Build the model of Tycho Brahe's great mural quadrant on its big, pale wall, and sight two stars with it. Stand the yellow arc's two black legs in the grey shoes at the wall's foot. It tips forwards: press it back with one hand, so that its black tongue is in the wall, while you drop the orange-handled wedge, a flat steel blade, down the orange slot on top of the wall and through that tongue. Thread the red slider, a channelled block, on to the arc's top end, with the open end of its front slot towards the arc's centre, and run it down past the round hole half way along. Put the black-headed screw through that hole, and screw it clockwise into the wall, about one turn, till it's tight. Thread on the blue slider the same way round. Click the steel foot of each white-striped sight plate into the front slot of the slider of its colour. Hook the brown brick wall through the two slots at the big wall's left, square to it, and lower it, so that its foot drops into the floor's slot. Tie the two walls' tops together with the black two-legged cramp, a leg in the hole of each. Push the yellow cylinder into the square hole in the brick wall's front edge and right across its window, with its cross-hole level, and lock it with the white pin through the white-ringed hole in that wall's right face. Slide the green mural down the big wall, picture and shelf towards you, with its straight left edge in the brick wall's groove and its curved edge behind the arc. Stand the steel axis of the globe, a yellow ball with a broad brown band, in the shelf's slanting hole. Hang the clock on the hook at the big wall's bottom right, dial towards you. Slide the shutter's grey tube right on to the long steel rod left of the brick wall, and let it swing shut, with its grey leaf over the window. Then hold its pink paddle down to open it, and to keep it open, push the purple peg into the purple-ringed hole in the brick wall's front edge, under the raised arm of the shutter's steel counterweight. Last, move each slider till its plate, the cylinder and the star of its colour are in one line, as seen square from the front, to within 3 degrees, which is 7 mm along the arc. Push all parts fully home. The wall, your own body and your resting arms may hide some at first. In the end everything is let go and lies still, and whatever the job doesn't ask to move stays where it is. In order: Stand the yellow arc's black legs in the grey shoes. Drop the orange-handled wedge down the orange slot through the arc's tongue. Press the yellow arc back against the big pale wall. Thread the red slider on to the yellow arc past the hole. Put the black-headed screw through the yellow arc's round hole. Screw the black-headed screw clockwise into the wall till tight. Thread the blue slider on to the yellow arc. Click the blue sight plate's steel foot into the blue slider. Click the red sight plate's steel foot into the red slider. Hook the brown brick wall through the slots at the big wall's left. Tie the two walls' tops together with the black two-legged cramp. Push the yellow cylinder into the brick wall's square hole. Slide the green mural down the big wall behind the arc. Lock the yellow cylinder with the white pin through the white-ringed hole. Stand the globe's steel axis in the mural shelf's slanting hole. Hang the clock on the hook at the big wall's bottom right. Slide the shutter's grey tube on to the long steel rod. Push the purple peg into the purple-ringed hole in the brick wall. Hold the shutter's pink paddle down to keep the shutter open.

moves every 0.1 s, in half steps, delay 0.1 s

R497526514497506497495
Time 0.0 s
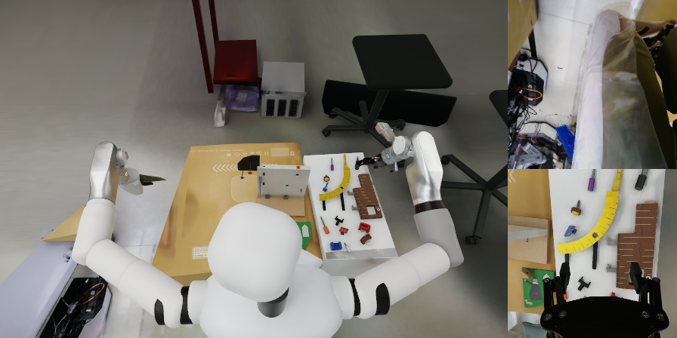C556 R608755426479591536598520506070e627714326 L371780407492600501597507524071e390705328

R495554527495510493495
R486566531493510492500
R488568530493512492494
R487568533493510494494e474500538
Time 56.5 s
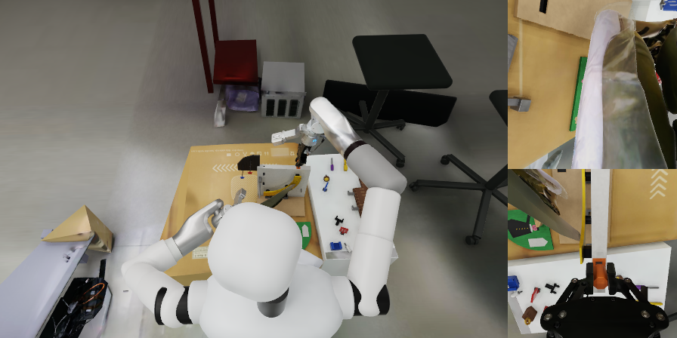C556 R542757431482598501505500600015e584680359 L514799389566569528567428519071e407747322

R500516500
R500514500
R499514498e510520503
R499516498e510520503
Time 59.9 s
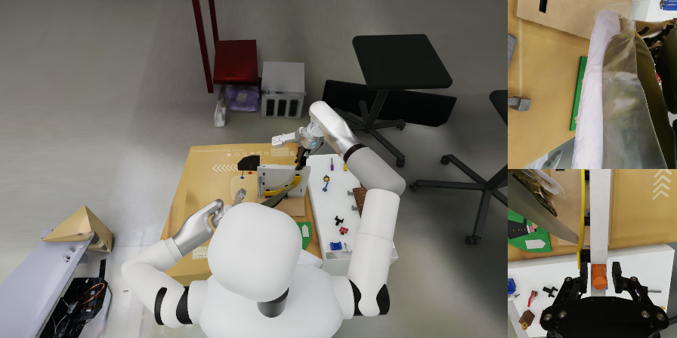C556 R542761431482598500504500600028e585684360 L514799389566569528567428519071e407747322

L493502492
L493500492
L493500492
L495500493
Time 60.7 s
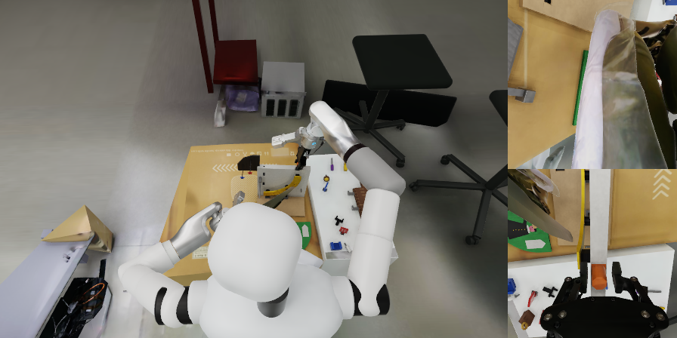C556 R542761431482598500504500600028e585684360 L513799386566569528567428519071e405747320

L495500493
L495500493
L495500493
L494500496
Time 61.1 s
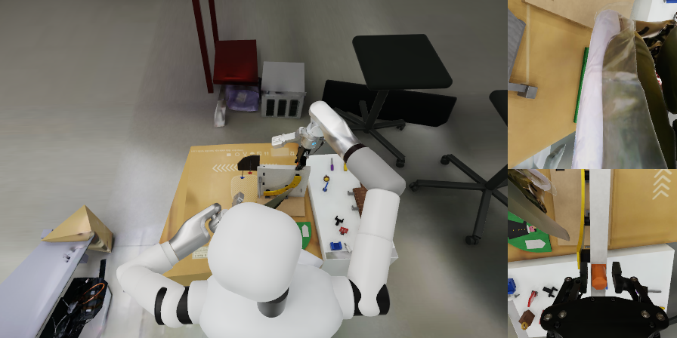C556 R542761431482598500504500600028e585684360 L512799385566569528567428519071e404746319

L496500495
L496500495
L497500497
hold
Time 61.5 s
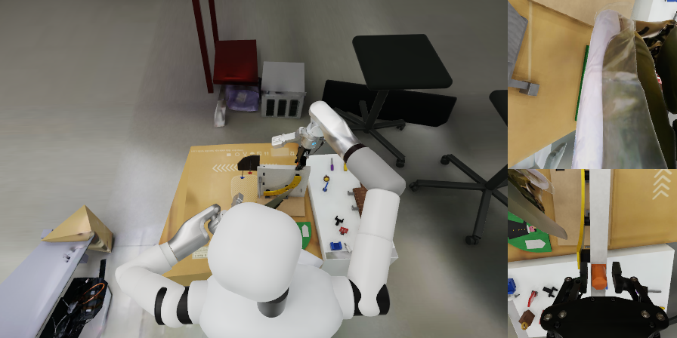C556 R542761431482598500504500600028e585684360 L512799384566569528567428519071e403746318

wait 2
L497500497e496498495
L489498487499506496500e486492490
L478494474495514491500e473480485
L461492463492520490500e462470478
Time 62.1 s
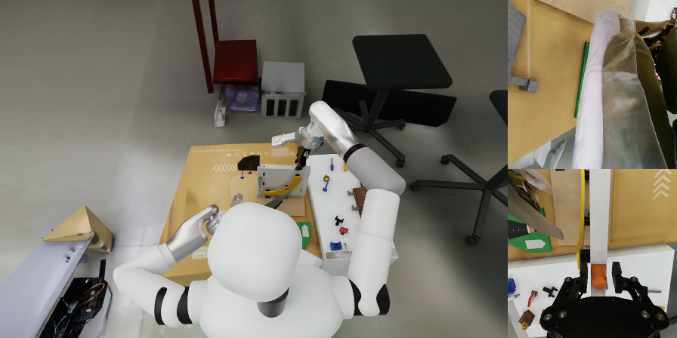C556 R542761431482598500504500600028e585684360 L511798381570567524565426516071e400744317

L443488455490526491500e455462472
L428486444491530493500e452454469
L417486437492532495500e453450464
L408486432491532499500e454448464
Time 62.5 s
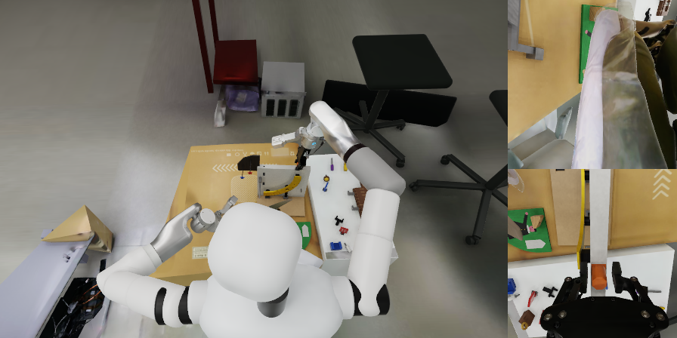C556 R542761431482598500504500600028e585684360 L501793369579561504561421506071e393736311

L407486434494532500500e461448465
L414488440494528502500e467452470
L427494453495522504500e476462475
L451496471498512505500e485476484
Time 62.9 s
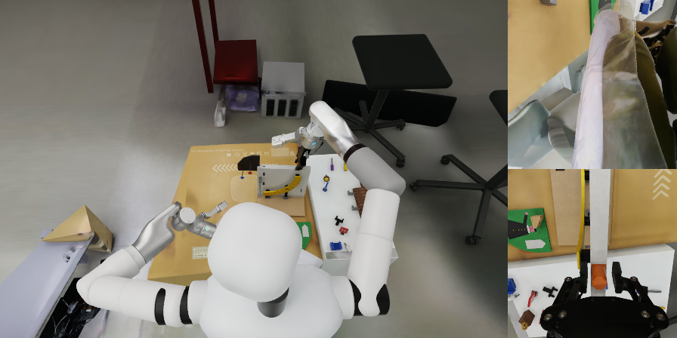C556 R542761431482598500504500600028e585684360 L486790357578560484560420496071e387729306

L475500490e493488492
L490502497
hold
hold
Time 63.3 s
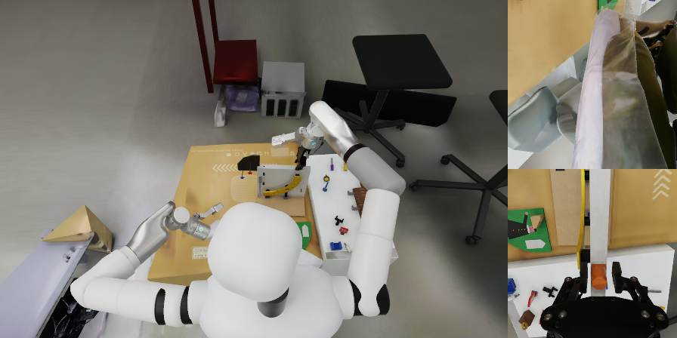C556 R542761431482598500504500600028e585684360 L482789356577561483562421496071e384725304

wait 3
L469508520501494504500e497492497
L386526566504480518500e486468486
L273538617506460534500e474440471
L182520636511446545500e469418458
L278502585509462531500e480444469
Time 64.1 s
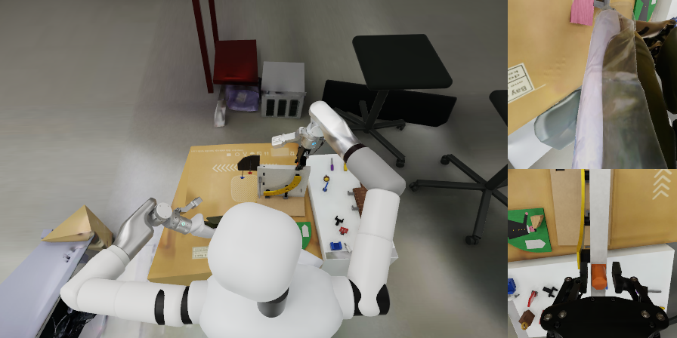C556 R542761431482598500504500600028e585684360 L446795373567575501574434508071e382718300

L275476561509464531500e486444467
L262460544509464529500e487444466
L275458537509464529500e490448467
L396472513505484513500e496474482
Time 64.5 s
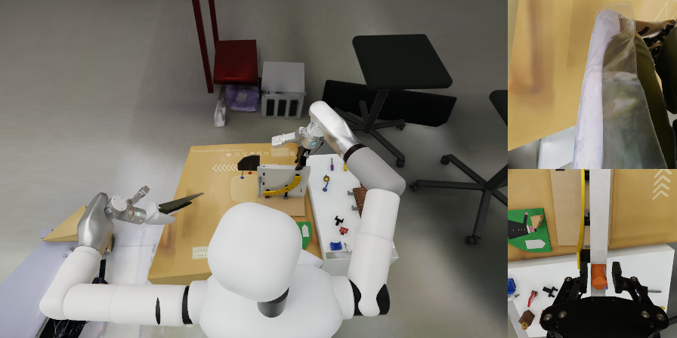C556 R542761431482598500504500600028e585684360 L403789383548585520582448523071e379708295

L479490501
hold
hold
hold
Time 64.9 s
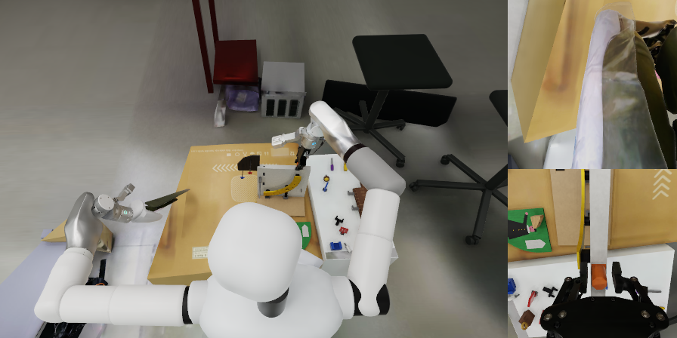C556 R542761431482598500504500600028e586683359 L400788383547586521583449523071e379706293

R506472498
R512446498
R524450495502512499500
R536476489501522497500
R548508475497528497505
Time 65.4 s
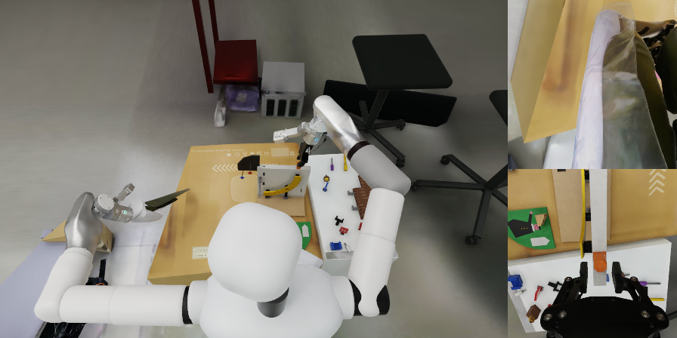C556 R545754429483598502512500599028e589679357 L400788383547586521583449523071e379706293

R555524469497534499505
R559534465495538498506
R559532465495538498500
R555532464495538498500
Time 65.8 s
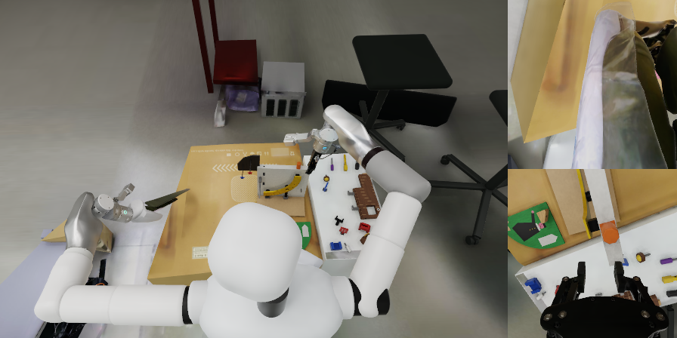C556 R555760423485599503538502593035e599678351 L400788383547586521583449523071e379706293

R555532464496538500500
R555532464497538499505
R557534464497538499505
R554534463495536498506
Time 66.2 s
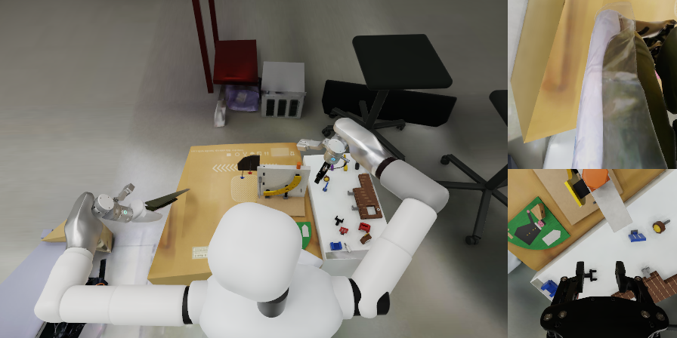C556 R566767416488599505562504579039e608679345 L400788383547586521583449523071e379706293

R555534464495538498500
R553534465496538500505
R554534463496538500500e544528464
R554534463496538500505e544534462
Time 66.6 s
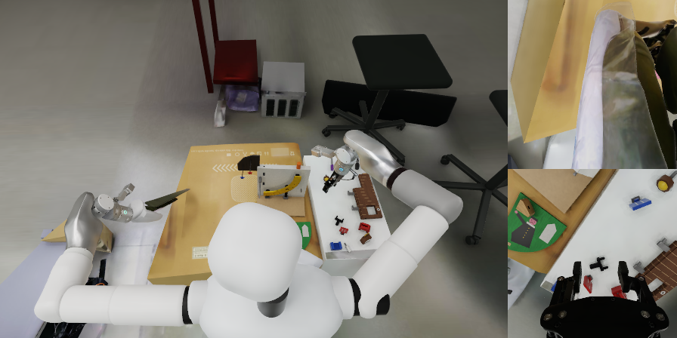C556 R577774410491599505581504558045e616681339 L400788383547586521583449523071e379706293

R550536462496538500500
R552536463495538498500
R552538461496538500500
R552540461496538500505
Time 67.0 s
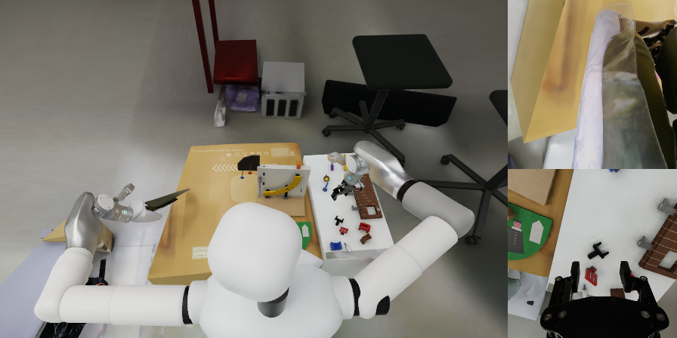C556 R587781403494600505594504534048e622686333 L400788383547586521583449523071e379706293

R551538460495538498505
R551538460495538498506e527536464
R551538460496538500500e528538462
R552538461496540501505
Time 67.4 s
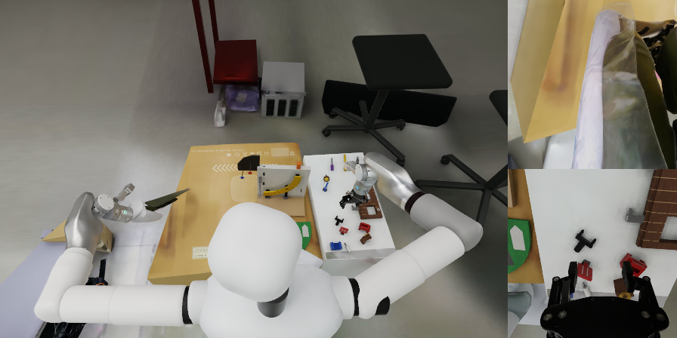C556 R598788396497600504600502506054e627691327 L400788383547586521583449523071e379706293

R551536464496540500500
R547534465496534500500
R539530468496528500500
R533524473496526500500
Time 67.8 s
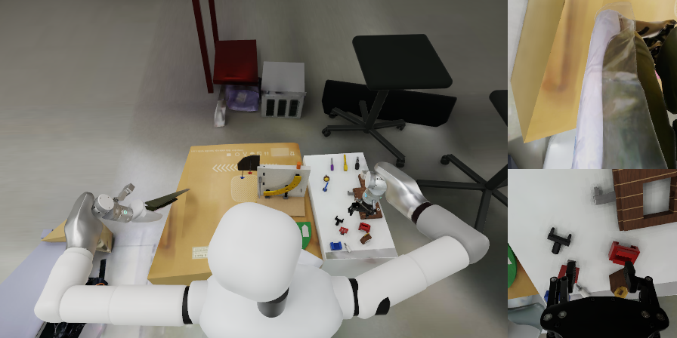C556 R607795390499600502598502482057e630694321 L400788383547586521583449523071e379706293

R520514484497514499500
R517512487498510501505
R519514487498512501505
R520514484497514499500
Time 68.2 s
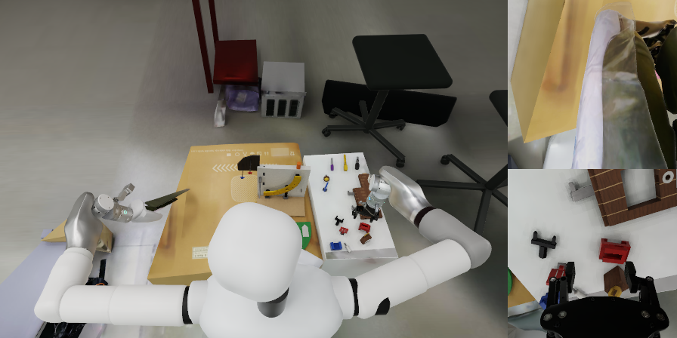C556 R610797388499600501596501472061e631696320 L400788383547586521583449523071e379706293

R514512486497512499500
R511510489498510501500e505512490
R511508489498508501500e505512490
R512506491500508500500
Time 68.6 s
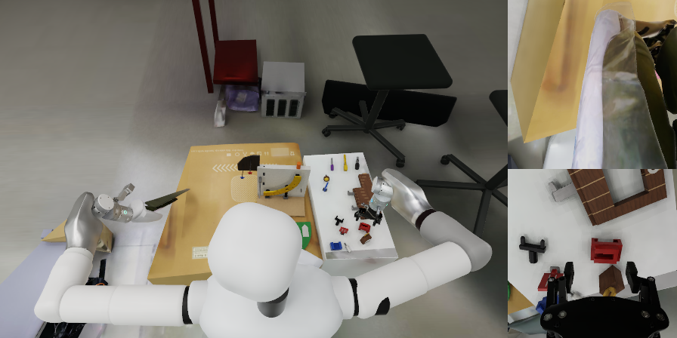C556 R613799386499600500594501466062e632697318 L400788383547586521583449523071e379706293

R512506491500508500500
R508506493498506501500
R504504494
hold
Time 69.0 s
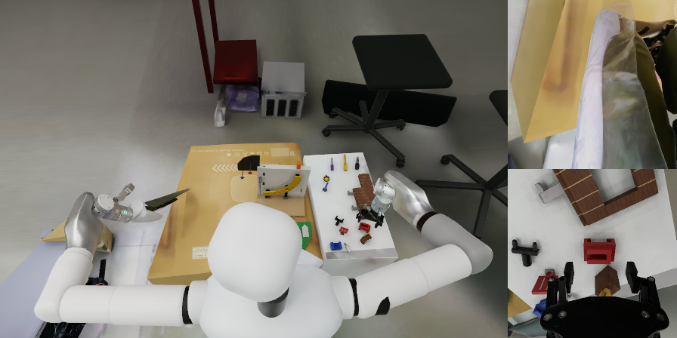C556 R614800385500600500593500463062e632698317 L400788383547586521583449523071e379706293

hold
hold
R499520496
R499536496
R499534496
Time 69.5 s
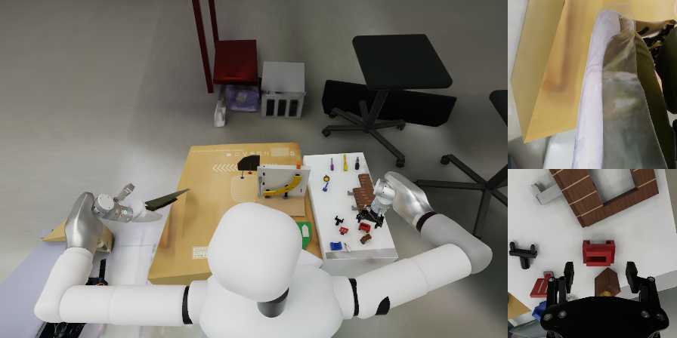C556 R614803385499600500593501462062e632698318 L400788383547586521583449523071e379706293

R499528498
R499526498
R499522498
R499518498
